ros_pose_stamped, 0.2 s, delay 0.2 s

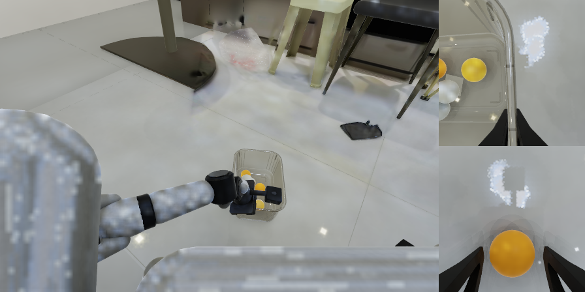R 203 -480 25, 15 9 -99, 49 -87 -1, 58. L 391 -38 118, 4 -35 -94, -98 15 -10, 7. Base. Camera 63 58 744, 69 0 -72, 0 -100 0
right_pose: {position: {x: 0.2031, y: -0.4804, z: 0.0255}, orientation: {x: -0.964, y: -0.253, z: -0.082, w: 0.026}}
right_gripper: {position: 0.0579}
left_pose: {position: {x: 0.3914, y: -0.0381, z: 0.1178}, orientation: {x: 0.635, y: -0.752, z: 0.149, w: 0.098}}
left_gripper: {position: 0.0072}
base: {forward: 0.0000, left: 0.0000, turn_left: 0.000}

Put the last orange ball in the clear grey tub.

right_pose: {position: {x: 0.2068, y: -0.4776, z: 0.0177}, orientation: {x: -0.963, y: -0.255, z: -0.083, w: 0.026}}
right_gripper: {position: 0.0441}
left_pose: {position: {x: 0.3914, y: -0.0378, z: 0.1178}, orientation: {x: 0.635, y: -0.752, z: 0.148, w: 0.098}}
left_gripper: {position: 0.0024}
